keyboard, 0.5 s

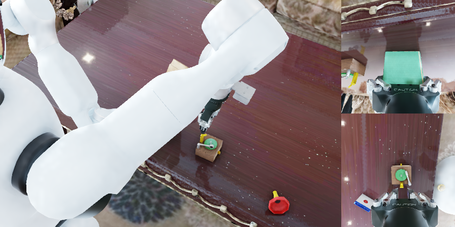R 101 958 711, -11 99 6, -50 0 -86, 24. L -29 1010 789, 57 58 59, -72 0 69, 89. Camera 1064, 0 78 63, 100 0 0

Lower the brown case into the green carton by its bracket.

R> a2 f23 w3 q1 x1 L> x41
